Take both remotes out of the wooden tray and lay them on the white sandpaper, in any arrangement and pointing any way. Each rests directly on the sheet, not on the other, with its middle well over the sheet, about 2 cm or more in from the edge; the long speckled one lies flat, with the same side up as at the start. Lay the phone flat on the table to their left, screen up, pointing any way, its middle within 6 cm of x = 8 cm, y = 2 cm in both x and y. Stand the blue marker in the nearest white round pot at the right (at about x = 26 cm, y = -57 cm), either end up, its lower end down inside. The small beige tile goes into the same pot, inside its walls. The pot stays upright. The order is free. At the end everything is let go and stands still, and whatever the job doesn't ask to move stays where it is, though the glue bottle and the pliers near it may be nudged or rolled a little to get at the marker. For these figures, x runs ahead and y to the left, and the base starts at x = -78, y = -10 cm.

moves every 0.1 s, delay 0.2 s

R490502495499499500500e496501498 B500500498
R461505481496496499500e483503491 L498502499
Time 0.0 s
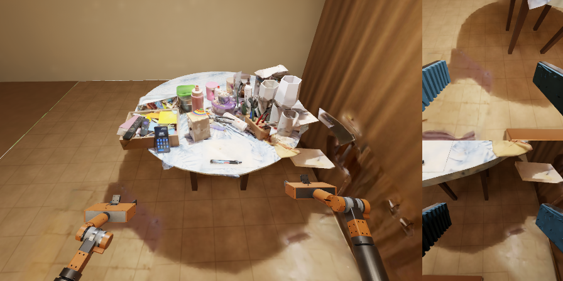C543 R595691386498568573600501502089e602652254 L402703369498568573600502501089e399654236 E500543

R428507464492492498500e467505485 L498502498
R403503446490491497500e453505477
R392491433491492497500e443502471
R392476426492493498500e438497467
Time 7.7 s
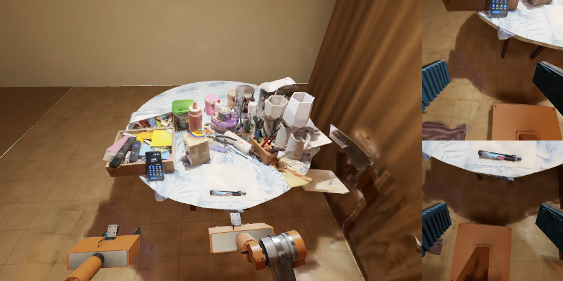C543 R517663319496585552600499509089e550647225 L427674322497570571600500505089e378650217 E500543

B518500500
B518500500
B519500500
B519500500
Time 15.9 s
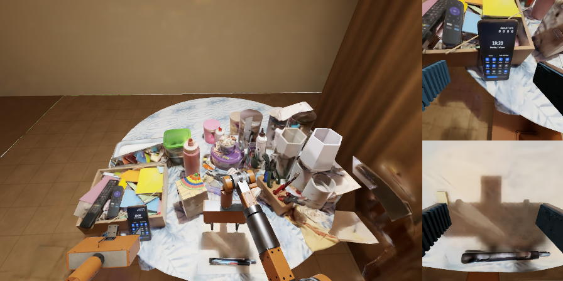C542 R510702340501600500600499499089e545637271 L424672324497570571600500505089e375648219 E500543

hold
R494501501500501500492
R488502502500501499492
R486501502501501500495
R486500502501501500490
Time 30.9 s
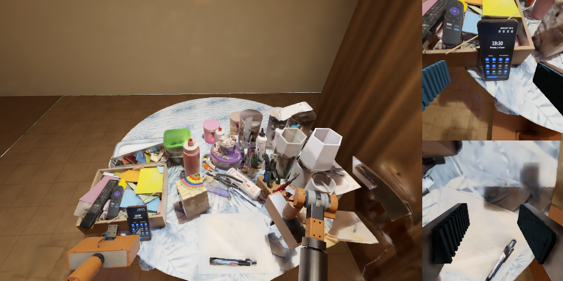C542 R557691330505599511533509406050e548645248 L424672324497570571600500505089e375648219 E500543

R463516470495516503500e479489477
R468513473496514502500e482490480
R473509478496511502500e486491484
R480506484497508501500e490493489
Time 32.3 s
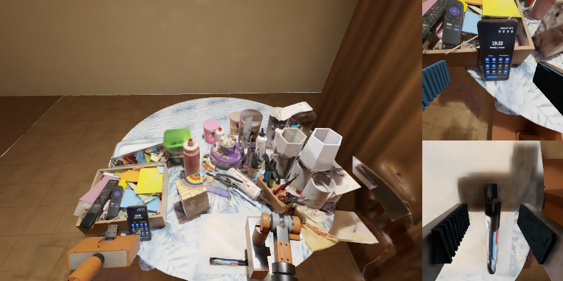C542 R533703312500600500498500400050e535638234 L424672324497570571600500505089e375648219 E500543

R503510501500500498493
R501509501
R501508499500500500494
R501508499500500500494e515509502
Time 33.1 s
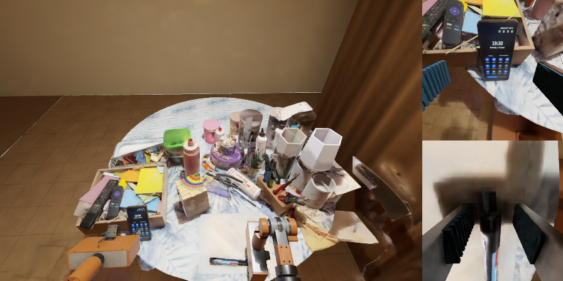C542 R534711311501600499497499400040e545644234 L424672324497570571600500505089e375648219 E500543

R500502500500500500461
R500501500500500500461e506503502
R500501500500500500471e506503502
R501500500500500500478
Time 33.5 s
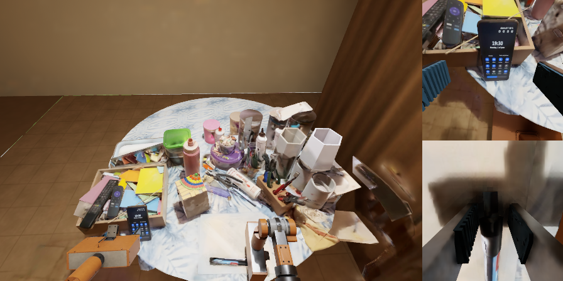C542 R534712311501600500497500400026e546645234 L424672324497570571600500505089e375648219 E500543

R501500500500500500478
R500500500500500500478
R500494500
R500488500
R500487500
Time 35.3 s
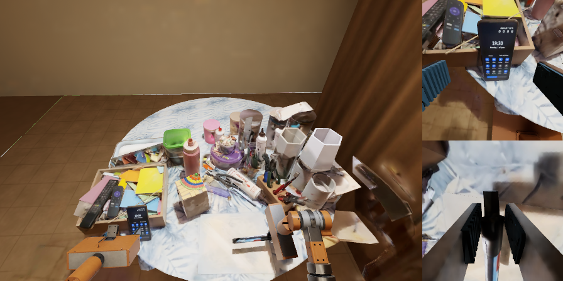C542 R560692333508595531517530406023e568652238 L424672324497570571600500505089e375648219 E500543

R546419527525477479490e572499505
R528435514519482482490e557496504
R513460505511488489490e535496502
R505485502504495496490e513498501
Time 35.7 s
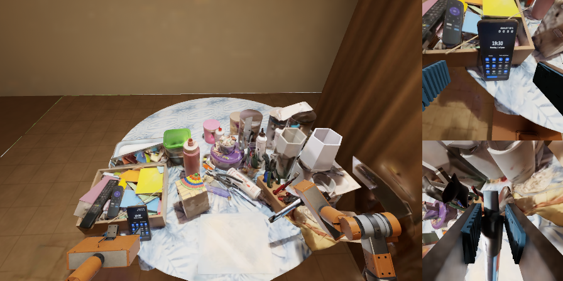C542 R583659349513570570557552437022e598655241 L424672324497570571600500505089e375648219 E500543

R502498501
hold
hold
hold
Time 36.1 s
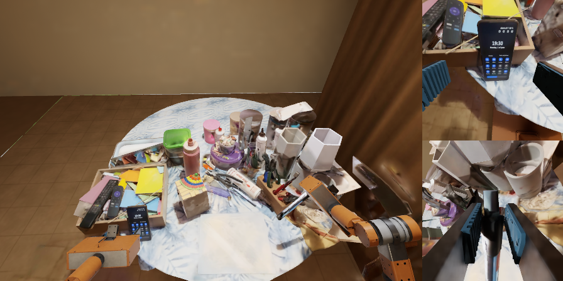C542 R585652350512565575566552445022e606654241 L424672324497570571600500505089e375648219 E500543

R503499502501500499490e502500500
R510495509504500496490e511498501
R520490518508500492490e523496501
R529486525512500488490e534492500
R534482529515498485490e543488499
R535477530516495482490e550484499
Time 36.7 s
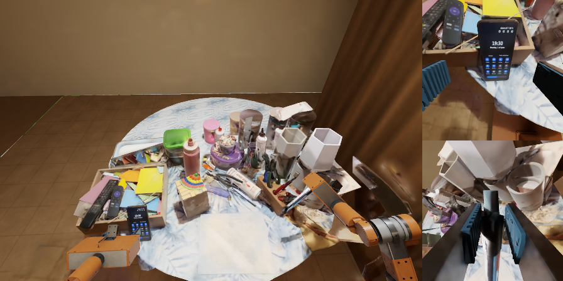C542 R591648356517556581570551450022e613652241 L424672324497570571600500505089e375648219 E500543

R534474529516493480490e553479499
R530474527516491479490e554475498
R525477522515489479490e554470496
R520482516513487479490e552467494
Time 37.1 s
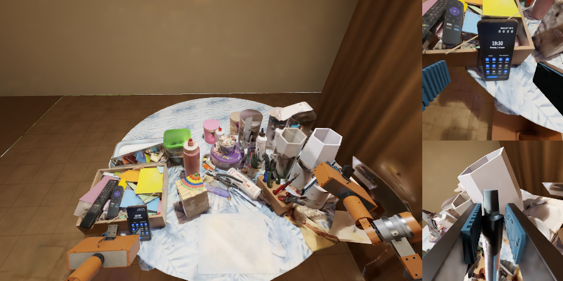C542 R604637368521529594586541468022e633645240 L424672324497570571600500505089e375648219 E500543

R515487511510486480490e548465493
R512494506507486481490e542465493
R510499502504487483490e535468493
R508503498502488486490e528472493
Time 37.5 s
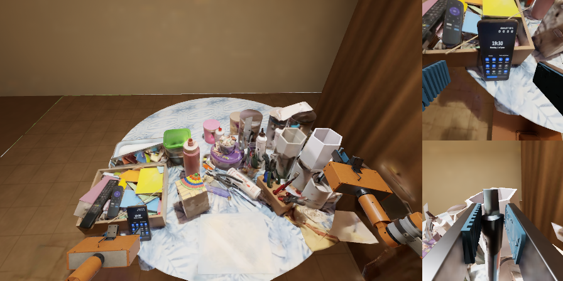C542 R611630375506506600598517493022e653632238 L424672324497570571600500505089e375648219 E500543

R507503497501491490490e520478494
R506504498500496494490e512487497
R502502499e504495499
hold
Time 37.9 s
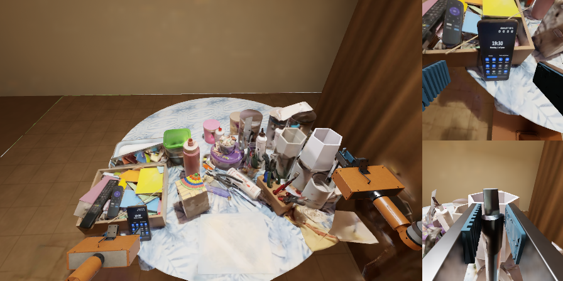C542 R614631374492503600600499508022e664621235 L424672324497570571600500505089e375648219 E500543

hold
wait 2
R500504502e498503500
R498514508499499500490e488514499
R497528512499498501490e474527496
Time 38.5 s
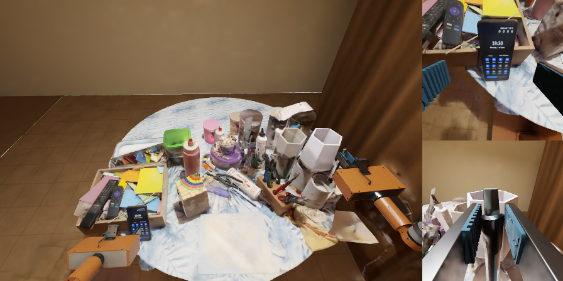C542 R615631375491503600600497509022e663622235 L424672324497570571600500505089e375648219 E500543

R498541512e463535492
R499552508498500502490e455538489
R500558501497501504490e451536486
R502557494497502504490e453530484
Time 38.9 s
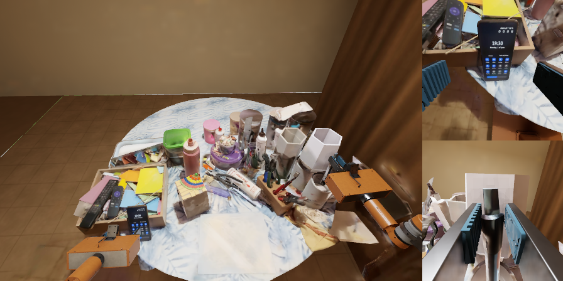C542 R613644379488504599599497512022e653632233 L424672324497570571600500505089e375648219 E500543

R500549491498502503490e461522486
R501531493499502503490e474514491
R500513496e489505496
R500502499
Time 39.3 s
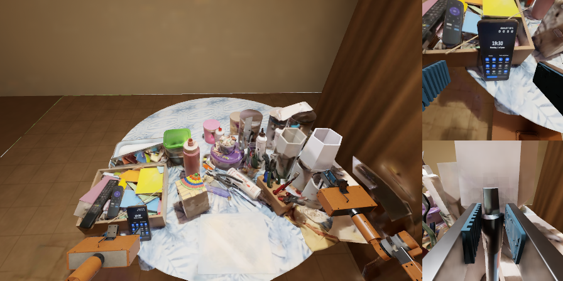C542 R613666377490507599599502510022e636643228 L424672324497570571600500505089e375648219 E500543

hold
hold
hold
R501499500500500499516
R501500500500501499516
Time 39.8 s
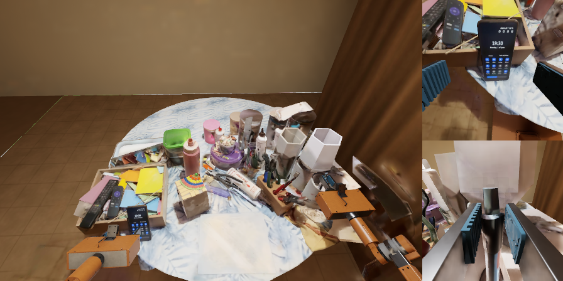C542 R613668376490508599599503510022e634644227 L424672324497570571600500505089e375648219 E500543

R500499499500500500512
R499497498
R501497499
hold
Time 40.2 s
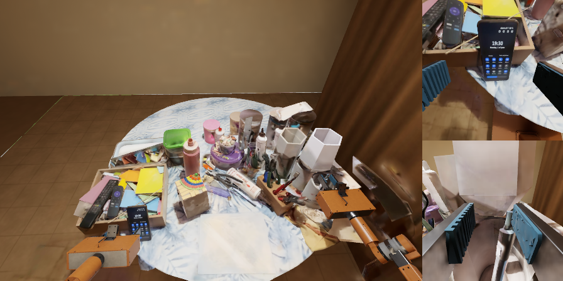C542 R614667377491507599600503509037e634644227 L424672324497570571600500505089e375648219 E500543

hold
hold
R504497498499501500500e503498498
R513489494498503500500e511493493
R521480488497505499500e519487487
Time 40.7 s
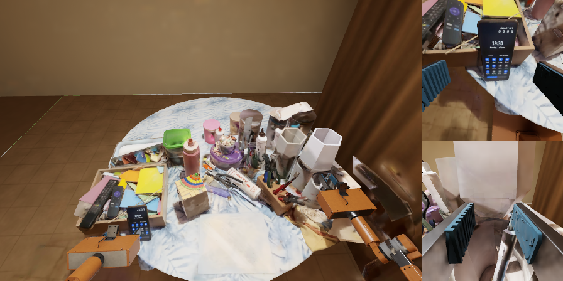C542 R614666376491507599600503509037e635643227 L424672324497570571600500505089e375648219 E500543

R524474481495506499500e526481482
R521472474493505499500e533474479
R511473467490502498500e537468479
R499478461487499498500e537464480
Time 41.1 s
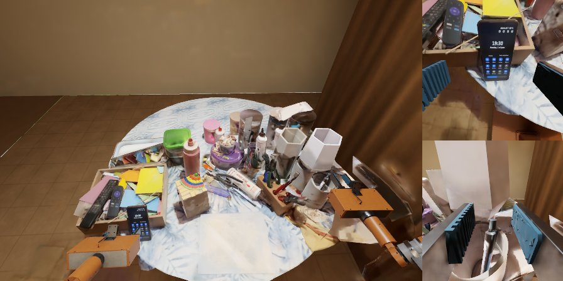C542 R622658370498514599600504501037e644637221 L424672324497570571600500505089e375648219 E500543

R489485457486496498500e535462483
R481492454485494497500e531463486
R479497455485493496500e525467490
R481499463488494496500e518474494
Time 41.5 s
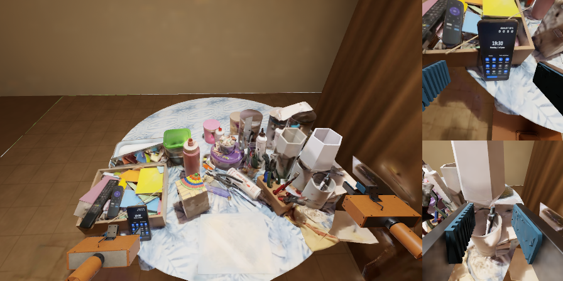C542 R620650353497533594600502503037e658622214 L424672324497570571600500505089e375648219 E500543

R489500477493496497500e511484497
R495499491498498499500e504494498
R499500498
hold
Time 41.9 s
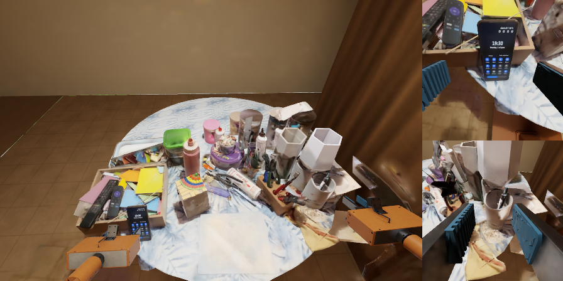C542 R613649340491547588599499510037e665613211 L424672324497570571600500505089e375648219 E500543

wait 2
L500502502e499500501
L499507506503497500500e498500502
L498514511506494501500e497499503
L499519514508495503500e496499504
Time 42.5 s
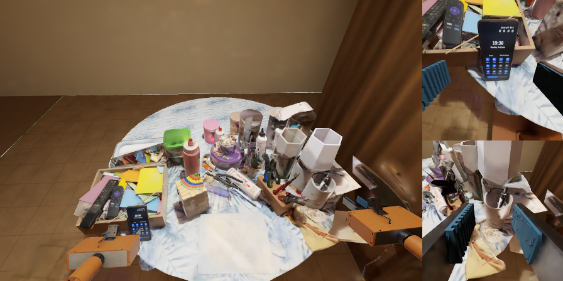C542 R613649340491547588599499510037e666613211 L424673324496570572600500506089e375648219 E500543

L501522515510496503500e495499505
L504525513511498502500e495499504
L506526510510500501500e495499504
L506526506508501501500e496499504
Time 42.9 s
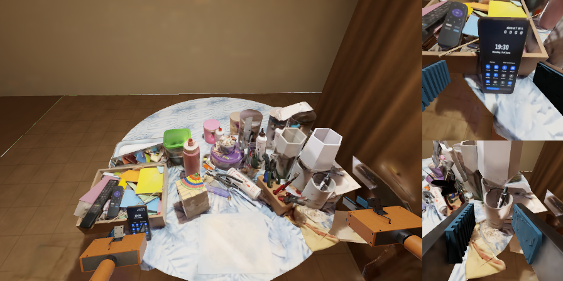C542 R613649340492547588599499510037e666613211 L424681330489559580599501514089e373648221 E500543

L505521503506502501500e497499504
L503513501503502500500e498499502
L501505500e499500501
hold
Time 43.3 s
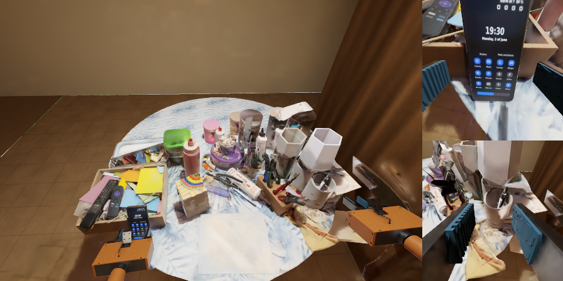C542 R613649340492547588599499510037e666613211 L427691333490550586599500512089e372648222 E500543

hold
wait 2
L500503504
L499505508500499501500
L499505510
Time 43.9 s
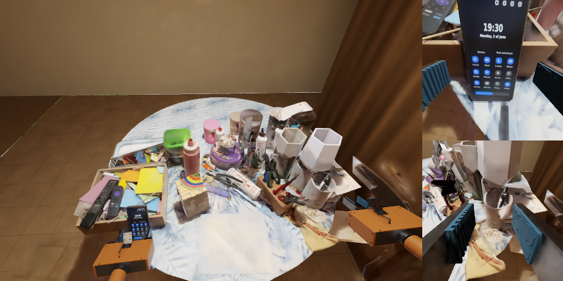C542 R613649340492547588599499510037e666613211 L427691333490549586599500511089e371647222 E500543

L499505510
L498505510e506502502
L499505510e507503501
L500503505
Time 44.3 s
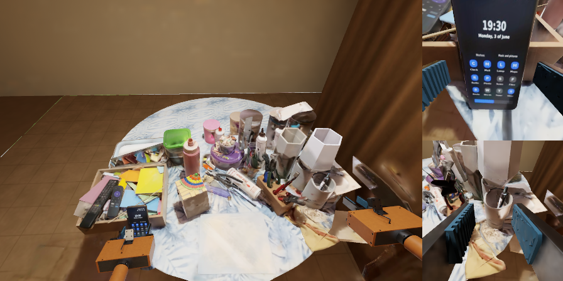C542 R613649340492547588599499510037e666613211 L426693337489549587599501512089e372648225 E500543

L499502505
L499504507
L499503507
L499502505
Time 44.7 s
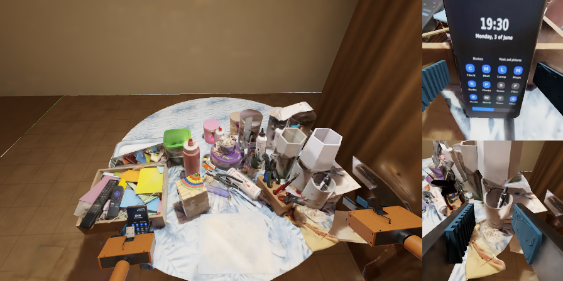C542 R613649340492547588599499510037e666613211 L426695340489549587599501512089e374649226 E500543

L500502504
L500502502500500500473
L500501501500500500473
L500500500500500500482
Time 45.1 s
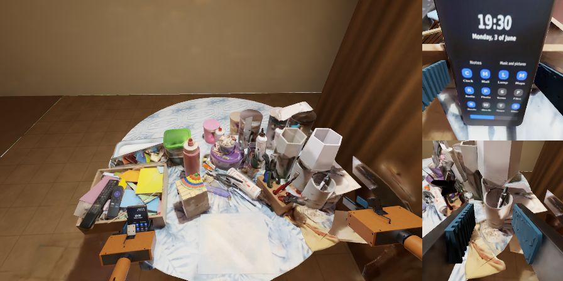C542 R613649340492547588599499510037e666613211 L426696342489549587599501512084e374649227 E500543

L500500500500500500486
L500500500500500500486
L500500500500500500486
L500496498
L500493495
L501491494
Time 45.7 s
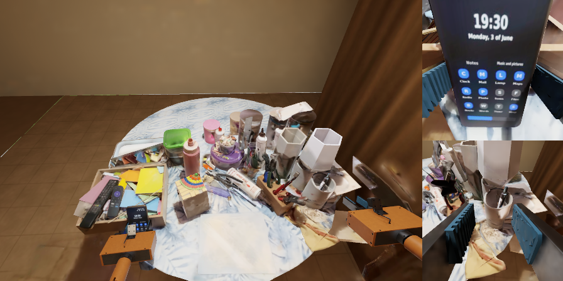C542 R613649340492547588599499510037e666613211 L426696342489549586599501512077e374649227 E500543

L501491494
L501491494
L501492494
L501496497
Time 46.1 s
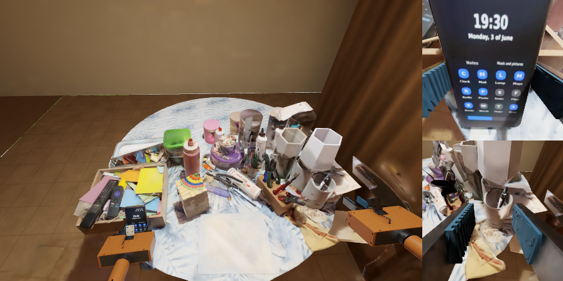C542 R613649340492547588599499510037e666613211 L426693340489549586599500512077e374649226 E500543

hold
hold
hold
L504500499498499499490e505502501
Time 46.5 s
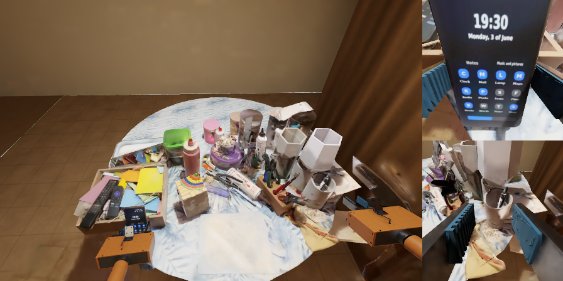C542 R613649340492547588599499510037e666613211 L426691338489549586599500512077e375649225 E500543

L513500497494496497490e518507505
L528500493488495495490e532512511
L546500487482497492490e544514517
L562497481478501490490e552513521
L572490476477507490490e554511523
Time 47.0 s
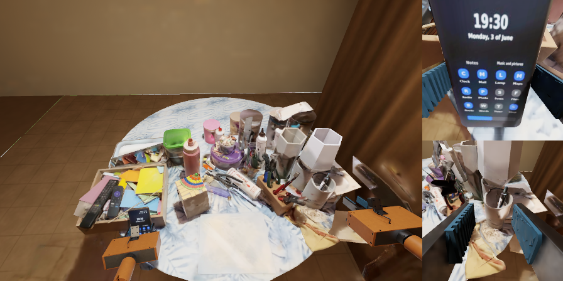C542 R613649340492547588599499510037e666613211 L434693335487562577598498518077e383652228 E500543

L573483473480512491490e550507522
L562481475485513492490e540503518
L539486484491509495490e525501512
L515493495497503498490e511500505
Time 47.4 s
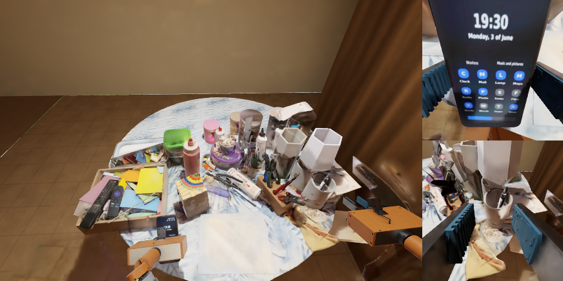C542 R613649340492547588599499510037e666613211 L462689323504584554599491507077e403656236 E500543

L503498500
hold
hold
hold
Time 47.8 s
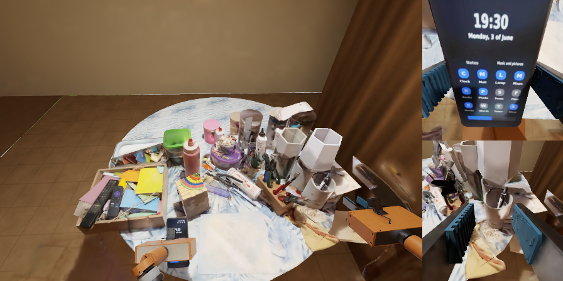C542 R613649340492547588599499510037e666613211 L468687320509587549599488503077e409656239 E500543

L500505503498501501490e502500504
L497516508494502505490e507499515
L493528514489503508490e513498527
L492534518484504509490e518496536
L492533517480504507490e521493542
L495526514478503504490e521491543
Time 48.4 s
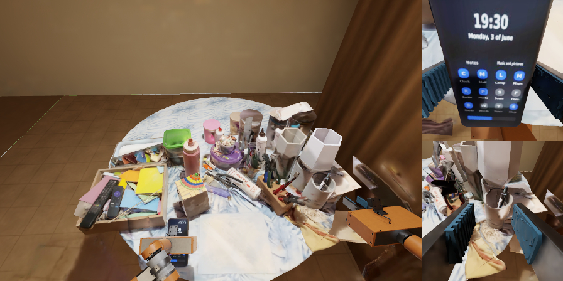C542 R613649340492547588599499510037e666613211 L466696324503593537600497500077e412655246 E500543

L499518509479503501490e520489539
L504510506484503499490e516490530
L504504503490502499490e510493518
L502500502496501499490e504497507
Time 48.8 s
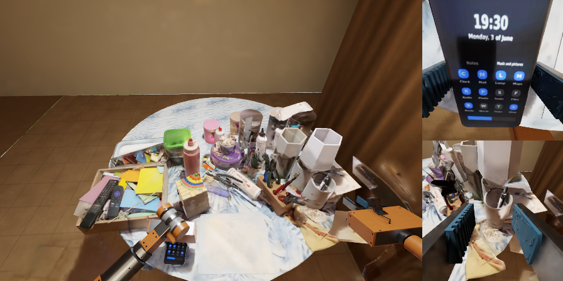C542 R613649340492547588599499510037e666613211 L465707328499600506600502494077e420652261 E500543

hold
hold
hold
hold
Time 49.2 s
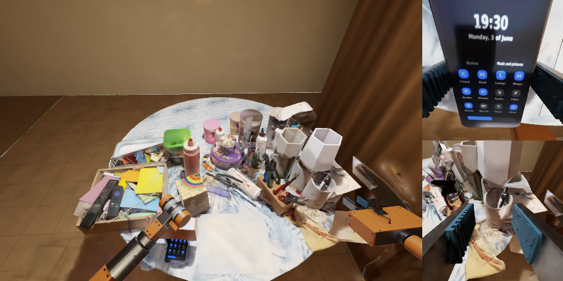C542 R613649340492547588599499510037e666613211 L465708328500600500600500493077e422651265 E500543

L500504500
L500508500
L500509500
L500508500
L500505499
L499504499
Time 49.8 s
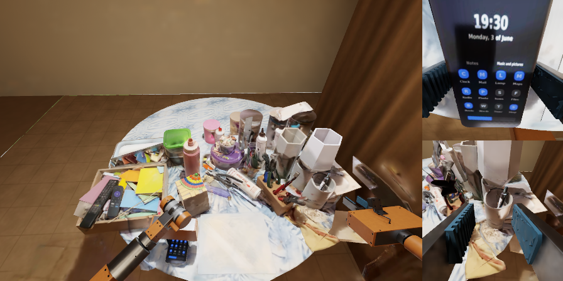C542 R613649340492547588599499510037e666613211 L466710329500600500600500492077e422651265 E500543

L500505500
L500503500501500500514
L500500500501500500512
L500500500500500500507
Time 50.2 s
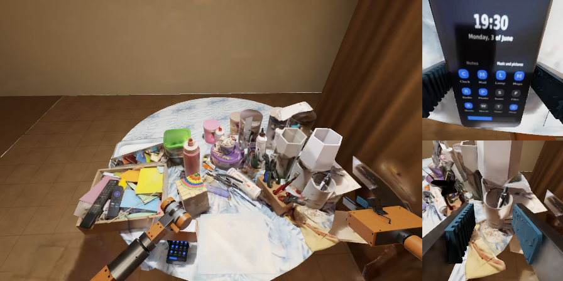C542 R613649340492547588599499510037e666613211 L466712329500600500600500492078e422651265 E500543

hold
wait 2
L500494500
L500489500
L500487500
